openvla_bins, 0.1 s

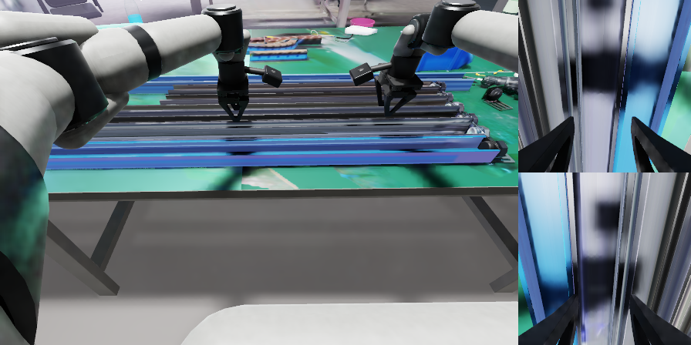R 318 -164 642, 2 66 75, -3 -75 66, 42. L -57 -150 636, 2 66 75, 4 75 -66, 46. Base. Camera 463, -2 -70 -71

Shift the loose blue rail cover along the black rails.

128 128 128 128 128 128 119 128 128 128 128 128 128 130 132 128 128
